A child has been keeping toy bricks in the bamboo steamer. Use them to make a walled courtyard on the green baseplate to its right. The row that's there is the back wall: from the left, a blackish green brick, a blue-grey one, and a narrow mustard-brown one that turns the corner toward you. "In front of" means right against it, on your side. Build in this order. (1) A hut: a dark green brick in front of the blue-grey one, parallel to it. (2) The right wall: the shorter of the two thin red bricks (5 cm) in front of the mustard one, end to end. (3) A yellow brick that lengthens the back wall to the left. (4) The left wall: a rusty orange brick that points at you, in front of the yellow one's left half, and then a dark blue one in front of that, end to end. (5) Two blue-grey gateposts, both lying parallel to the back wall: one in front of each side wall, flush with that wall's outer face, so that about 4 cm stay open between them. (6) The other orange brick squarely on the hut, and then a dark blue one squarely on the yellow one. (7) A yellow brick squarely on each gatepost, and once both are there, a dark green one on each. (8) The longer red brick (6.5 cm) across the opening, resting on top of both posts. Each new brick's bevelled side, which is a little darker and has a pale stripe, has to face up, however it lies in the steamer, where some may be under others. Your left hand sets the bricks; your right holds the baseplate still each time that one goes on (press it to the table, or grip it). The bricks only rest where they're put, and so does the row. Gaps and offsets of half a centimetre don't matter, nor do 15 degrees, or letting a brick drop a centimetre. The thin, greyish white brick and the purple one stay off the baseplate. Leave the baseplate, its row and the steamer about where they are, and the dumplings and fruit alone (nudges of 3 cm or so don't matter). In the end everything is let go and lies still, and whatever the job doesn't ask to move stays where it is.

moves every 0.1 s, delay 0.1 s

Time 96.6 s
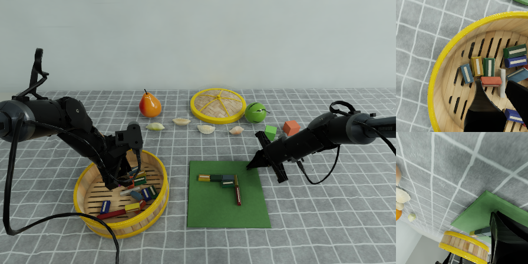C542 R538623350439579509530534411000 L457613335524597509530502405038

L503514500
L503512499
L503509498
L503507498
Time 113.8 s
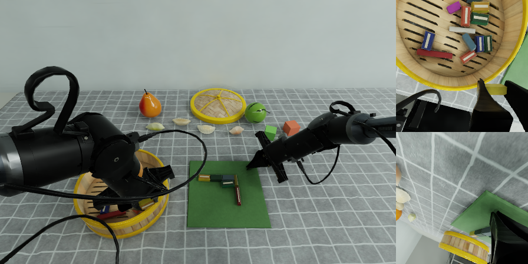C542 R538623350439579509530534411000 L475603313509598517591485539031

L529497491490492491500
L532498489489491490500
L536498488487490489500
L529498490489492492500
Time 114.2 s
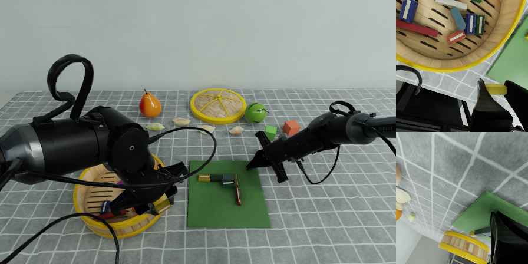C542 R538623350439579509530534411000 L482602311516598510585481548031

L533500489488491491500
L537501488486490490500
L529501490488492492500
L532503489487491491500
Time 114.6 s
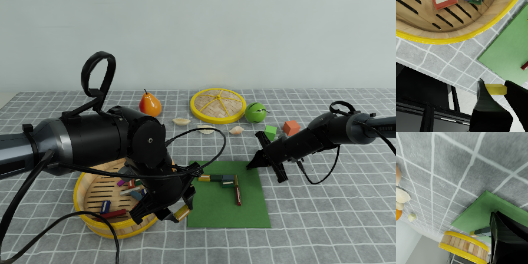C542 R538623350439579509530534411000 L494603307527596498577480561031

L536506489485490490500
L542513488482488488500
L543517488482488488500
L531512494488491491500
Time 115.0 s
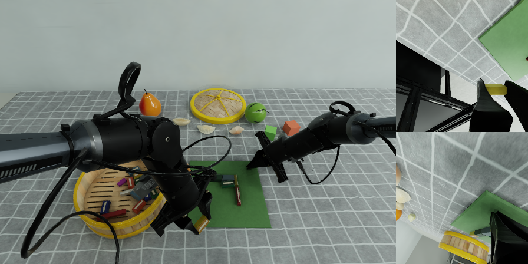C542 R538623350439579509530534411000 L503607303536592485567485572031

L526514496489492492500
L522516497489493492500
L520518497489493492500
L514514499492495494500
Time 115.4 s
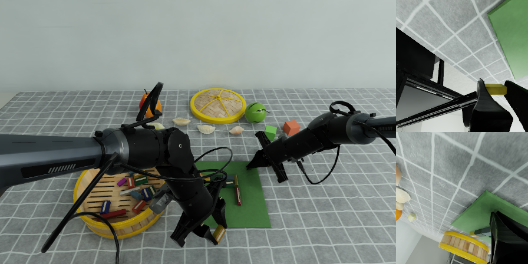C542 R538623350439579509530534411000 L511613300545586477559490580031

L510513500493496496500
L509512501494496496500
L508512501494496497500
L507510501495496497500
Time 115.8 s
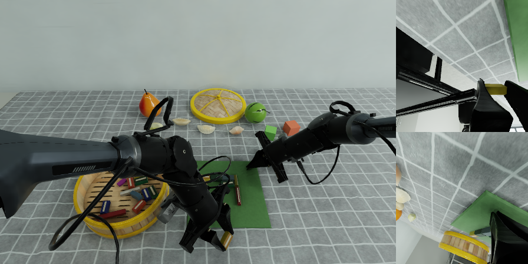C542 R538623350439579509530534411000 L515617299549582473556494583031

L506509501495497497500
L506509501495497497500
L505509500495497497500
L505508500495497498500
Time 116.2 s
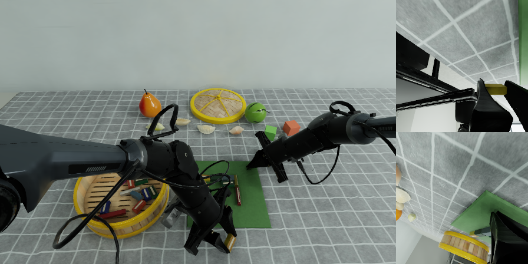C542 R538623350439579509530534411000 L517620298552580470553497585031

L503506501497498498500
L502503502
L501501503
L501501503
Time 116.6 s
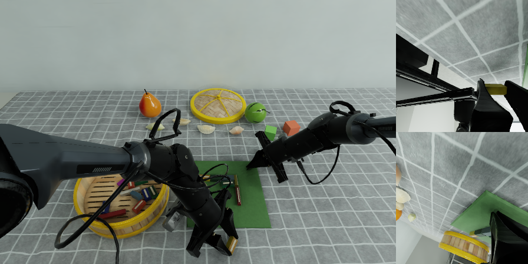C542 R538623350439579509530534411000 L518621298554579469552498586031

L501502503
L500502503
L500501502
hold
